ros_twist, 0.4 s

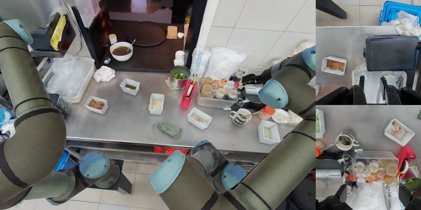R 369 -371 417, 47 0 -88, 2 100 1, 87. L 300 682 405, 17 0 -99, 0 100 0, 30. Camera -141 31 957, 55 3 -84, 9 -100 2

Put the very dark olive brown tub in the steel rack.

right_twist: {linear: {x: 0.000, y: 0.000, z: 0.002}, angular: {x: -0.78, y: 0.00, z: 1.46}}
right_gripper: {position: 0.032}
left_twist: {linear: {x: 0.000, y: 0.000, z: 0.000}, angular: {x: 0.00, y: 0.00, z: 0.00}}
left_gripper: {position: 0.030}
